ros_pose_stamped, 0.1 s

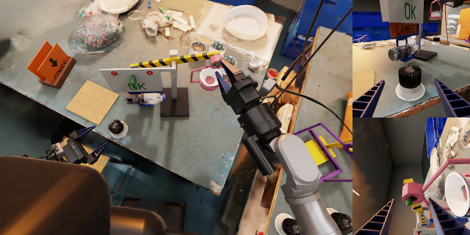R 484 -263 322, 88 48 0, 0 0 -100, 59. L 285 167 76, 74 -67 5, -67 -74 0, 89. Camera 146 -165 762, 35 4 -94, 11 -99 0
right_pose: {position: {x: 0.4839, y: -0.2627, z: 0.3218}, orientation: {x: -0.608, y: 0.359, z: -0.364, w: 0.607}}
right_gripper: {position: 0.0592}
left_pose: {position: {x: 0.2846, y: 0.1669, z: 0.0763}, orientation: {x: 0.644, y: -0.247, z: 0.676, w: 0.261}}
left_gripper: {position: 0.0893}

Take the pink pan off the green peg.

right_pose: {position: {x: 0.4910, y: -0.2599, z: 0.3217}, orientation: {x: -0.608, y: 0.361, z: -0.363, w: 0.607}}
right_gripper: {position: 0.0600}
left_pose: {position: {x: 0.2848, y: 0.1672, z: 0.0760}, orientation: {x: 0.644, y: -0.247, z: 0.675, w: 0.261}}
left_gripper: {position: 0.0901}
